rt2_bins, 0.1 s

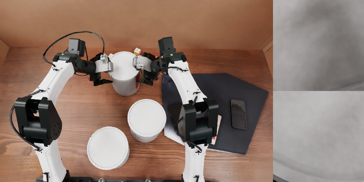R 495 -42 148, 19 70 -69, 97 -4 23, 94. L 492 100 144, 23 -70 -68, -97 -8 -24, 95. Camera 75 -44 856, 41 2 -91, 3 -100 -1

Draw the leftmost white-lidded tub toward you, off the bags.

0 121 137 130 129 131 135 5 121 135 129 129 130 133 1
